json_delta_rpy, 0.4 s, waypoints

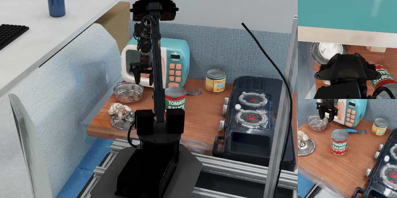R 384 168 67, -1 1 -100, 15 -99 -1, 33. Camera -763 -232 673, 83 28 -49, 32 -95 0

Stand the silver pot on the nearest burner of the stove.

{"arm": {"position": {"x": 2.3, "y": 9.2, "z": -6.9}, "rotation": {"roll": -0.1, "pitch": 0.2, "yaw": 0.8}, "grip": 0.61}}
